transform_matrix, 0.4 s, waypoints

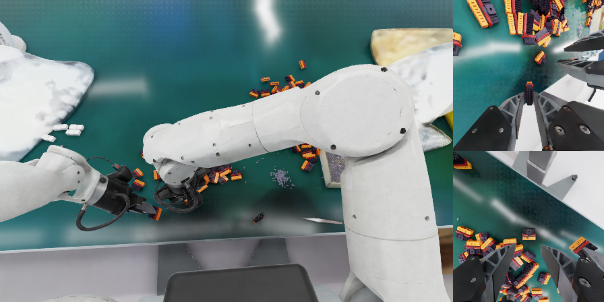R 301 112 81, 0 0 -100, -50 87 0, 44. L 250 218 71, -15 -57 -81, -21 -78 59, 14. Camera 85 10 713, 48 -3 -88, -6 -100 0
right matrix: -0.869 -0.496 0.003 0.301 -0.496 0.869 0.001 0.112 -0.004 0.000 -1.000 0.081; gripper: 0.044
left matrix: 0.967 -0.207 -0.145 0.250 -0.253 -0.780 -0.572 0.218 0.005 0.590 -0.807 0.071; gripper: 0.014

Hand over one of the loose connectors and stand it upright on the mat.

right matrix: -0.868 -0.497 -0.001 0.300 -0.497 0.868 -0.004 0.113 0.002 -0.003 -1.000 0.056
left matrix: 0.966 -0.228 -0.121 0.244 -0.258 -0.864 -0.433 0.234 -0.006 0.450 -0.893 0.065; gripper: 0.007
